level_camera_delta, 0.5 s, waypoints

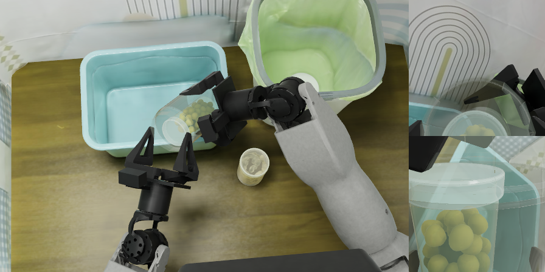R -21 1000 329, -80 59 7, -34 -55 76, 86. L -67 956 269, 20 -20 96, 88 -40 -27, 80. Camera 1273, 0 96 27, 100 0 0

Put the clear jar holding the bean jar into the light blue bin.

R501499501500501500501 L501497501500501500481
